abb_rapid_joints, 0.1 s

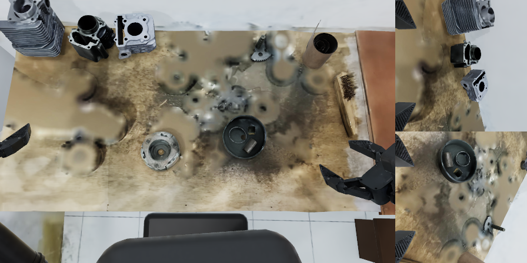R joints 40 -22 -37 -145 5 44 64, 296 -346 168, 56 36 -74, 62 -78 9, 92. L joints 5 7 48 -130 -31 47 -91, 365 447 219, 75 -29 -59, -36 -93 0, 103. Camera 159 -4 853, 27 1 -96, 2 -100 0
T_ROB_R: MoveAbsJ [39.8,-21.5,-37.0,-144.9,5.0,44.0,64.0], vmax, fine, tool0;
T_ROB_R: g_MoveTo 91.7;
T_ROB_L: MoveAbsJ [4.8,6.7,48.2,-130.5,-31.1,47.3,-91.1], vmax, fine, tool0;
T_ROB_L: g_MoveTo 103.0;

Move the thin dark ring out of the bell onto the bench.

T_ROB_R: MoveAbsJ [34.2,-32.9,-20.6,-146.6,11.3,52.0,60.2], vmax, fine, tool0;
T_ROB_R: g_MoveTo 83.0;
